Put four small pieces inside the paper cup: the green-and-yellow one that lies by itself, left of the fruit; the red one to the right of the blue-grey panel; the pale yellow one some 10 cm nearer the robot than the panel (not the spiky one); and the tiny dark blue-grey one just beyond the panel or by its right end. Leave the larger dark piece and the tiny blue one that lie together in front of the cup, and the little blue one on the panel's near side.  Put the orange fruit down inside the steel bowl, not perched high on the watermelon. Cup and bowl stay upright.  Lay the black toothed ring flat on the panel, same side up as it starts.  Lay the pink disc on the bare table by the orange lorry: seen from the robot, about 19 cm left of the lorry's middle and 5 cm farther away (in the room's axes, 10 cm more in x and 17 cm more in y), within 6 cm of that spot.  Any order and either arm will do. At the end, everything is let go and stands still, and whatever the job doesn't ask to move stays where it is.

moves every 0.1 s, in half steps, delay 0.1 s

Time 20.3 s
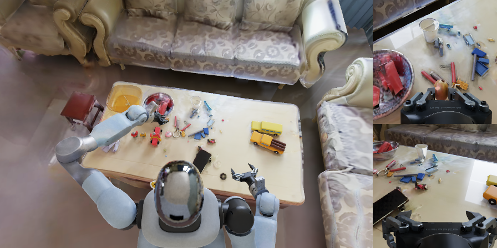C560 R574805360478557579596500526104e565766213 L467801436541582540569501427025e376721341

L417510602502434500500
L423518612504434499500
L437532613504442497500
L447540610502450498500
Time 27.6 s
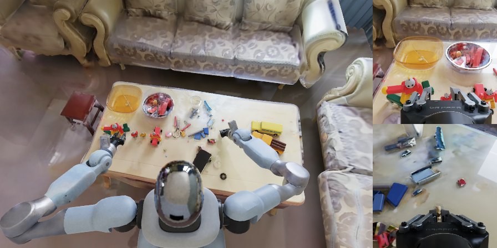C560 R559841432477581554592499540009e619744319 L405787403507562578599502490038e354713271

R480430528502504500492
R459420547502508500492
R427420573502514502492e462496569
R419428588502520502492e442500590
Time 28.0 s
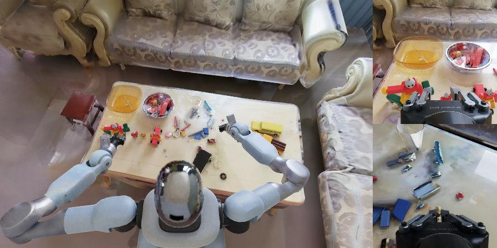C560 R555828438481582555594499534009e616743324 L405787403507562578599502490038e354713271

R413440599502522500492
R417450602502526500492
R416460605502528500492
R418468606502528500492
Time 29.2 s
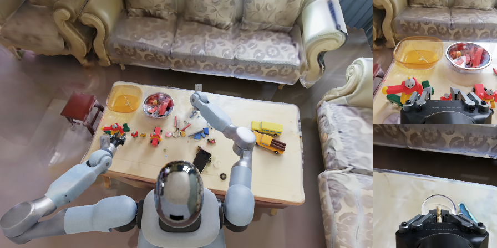C560 R517816481500581558600499500009e567742363 L405787403507562578599502490038e354713271

hold
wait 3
R500518510
R499536518
R501550518
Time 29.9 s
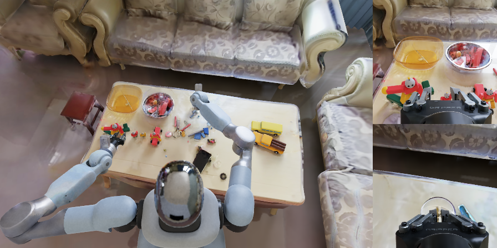C560 R517818483500581559600500501009e565741363 L405787403507562578599502490038e354713271

R505556517
R506548515e465500508
R506540511e467496507
R508524511
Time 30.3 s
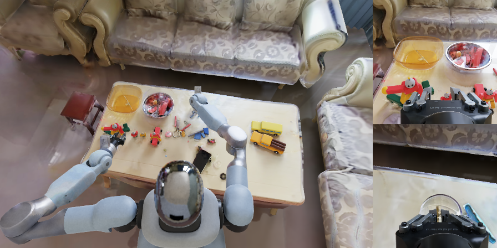C560 R517828486500581559600500501009e558743364 L405787403507562578599502490038e354713271

R506516509
R503510506500500500514
R502508500500500500507
R502506498500500500505
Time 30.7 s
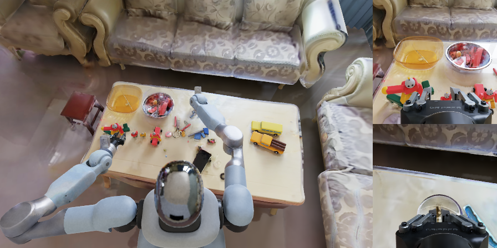C560 R517830488500581559600500500013e554743365 L405787403507562578599502490038e354713271

R500504498
hold
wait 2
R500472486
R500442476
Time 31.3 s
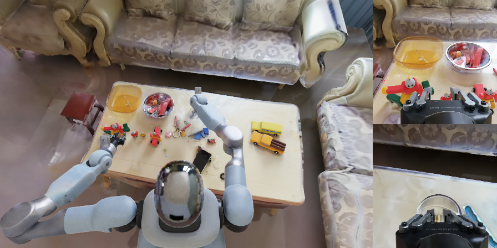C560 R518830488500581559600500500016e555743365 L405787403507562578599502490038e354713271

R499422470500496500500
R498420464500494502500
R535446444500478502500
R574468429498464500500e646450452
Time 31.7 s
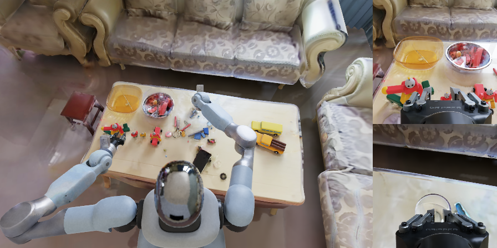C560 R521817480498581558600500504016e572737362 L405787403507562578599502490038e354713271

R609500422495454497508e646440438
R605512422495442497508
R611532421493442497510
R622538426493444497506
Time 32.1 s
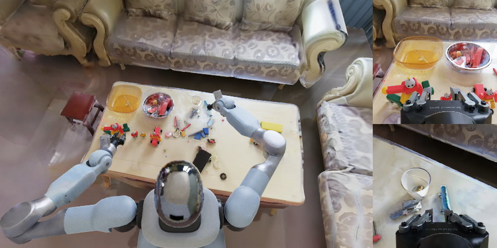C560 R538816467481582553594499535022e597729351 L405787403507562578599502490038e354713271

R611542436495452497500
R611542448497464496500
R583538462498478498500e516490485
R563530476498490498500e509496491
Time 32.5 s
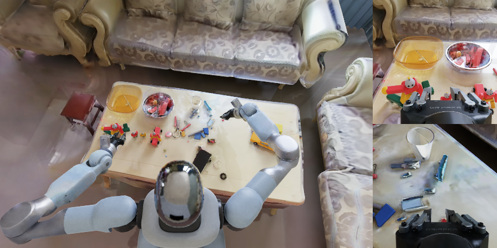C560 R562826452464584540574500568028e608723342 L405787403507562578599502490038e354713271

R531514491
R510502498
R500500500
hold
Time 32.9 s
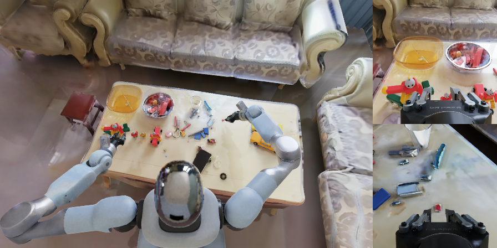C560 R568829450463585538572500570028e608724342 L405787403507562578599502490038e354713271

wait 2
R495520509500498500500
R488542516500494500500
R486552514
R492548513
R498534511500500500495
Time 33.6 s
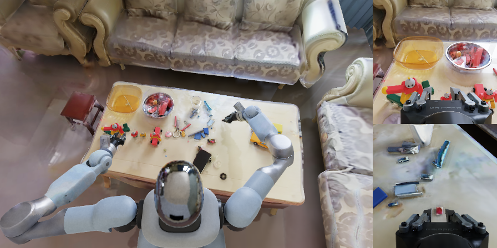C560 R565835452462585537569500572028e604727345 L405787403507562578599502490038e354713271

R495524507500500500495
R499510506500502500487
R496504503500500500489
R499500504502500500488
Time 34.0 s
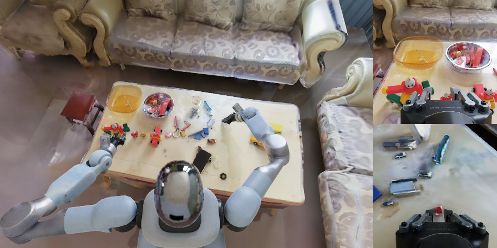C560 R565841454462585537570500572018e601730347 L405787403507562578599502490038e354713271

R498500502502500500493
hold
hold
hold
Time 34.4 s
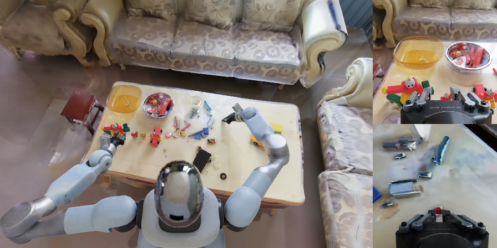C560 R564841454462585537569499572013e601730347 L405787403507562578599502490038e354713271

R502500500500500500504
R500480500500500500490
R498458502
R473440519500510502490
R446436529502518502490
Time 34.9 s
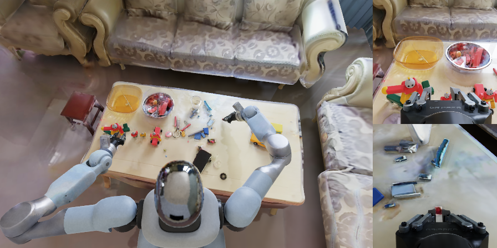C560 R565836455464585538571499570013e602728347 L405787403507562578599502490038e354713271

R409432541505532503490
R395432549505544505490
R378438550505548505490
R376448550505554505490
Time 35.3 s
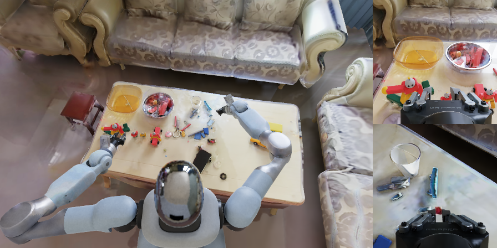C560 R551823464476583550589498546013e600727349 L405787403507562578599502490038e354713271

R384462545503548504490
R396472545502544502490e406510558
R417482548504536501490e401500552
R433488547504528499490
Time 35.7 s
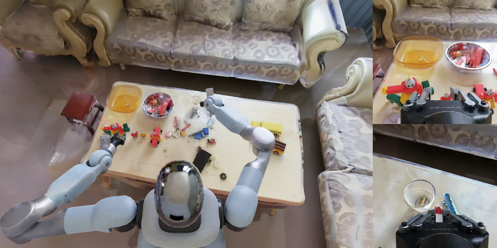C560 R528816474493582557599500513013e584732358 L405787403507562578599502490038e354713271

R454502544502520500490
R457512537500512500490
R485538533500508500490
R501556530
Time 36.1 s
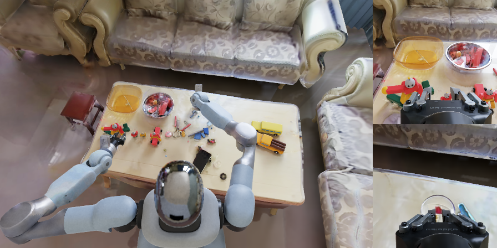C560 R517817482499581559600499502013e567734365 L405787403507562578599502490038e354713271

R514562524
R511554520
R505536515
R506528511
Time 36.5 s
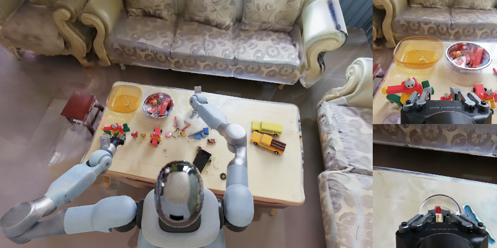C560 R517828486500581559600500501013e558739366 L405787403507562578599502490038e354713271

R505514507500500500514
R503506504500500500508
R500500502500500500505e492490503
Re494490503
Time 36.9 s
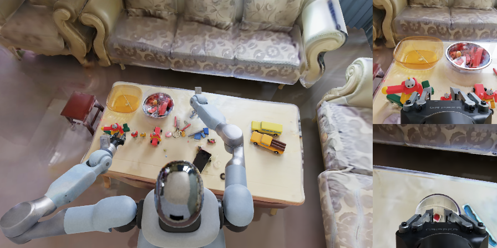C560 R518831487500581559600500500021e555740366 L405787403507562578599502490038e354713271

R499496504
R496496503
hold
hold
